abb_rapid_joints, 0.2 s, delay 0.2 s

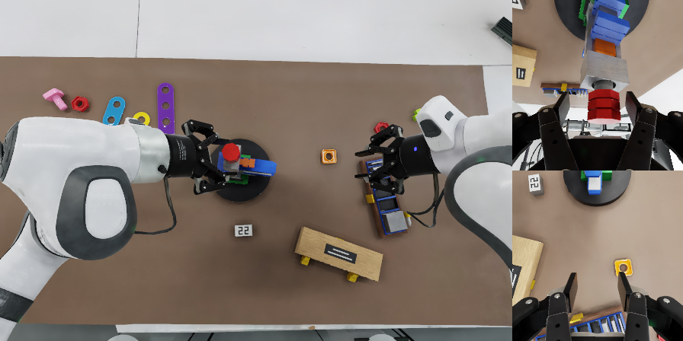R joints 5 2 1 -114 30 117 -90, 562 -241 202, 1 44 -90, 99 -9 -4, 49. L joints -36 5 9 -113 -48 132 -98, 571 56 229, 14 -64 -76, 97 22 -1, 70. Camera 459 9 765, 16 -2 -99, 0 -100 2
T_ROB_R: MoveAbsJ [4.8,1.7,1.2,-113.8,29.6,116.8,-89.9], vmax, fine, tool0;
T_ROB_R: g_MoveTo 48.9;
T_ROB_L: MoveAbsJ [-35.6,5.0,8.6,-112.5,-47.9,132.5,-98.1], vmax, fine, tool0;
T_ROB_L: g_MoveTo 69.5;

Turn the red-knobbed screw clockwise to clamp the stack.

T_ROB_R: g_MoveTo 48.5;
T_ROB_L: MoveAbsJ [-35.8,5.9,8.6,-110.7,-45.9,132.2,-99.9], vmax, fine, tool0;
T_ROB_L: g_MoveTo 69.6;
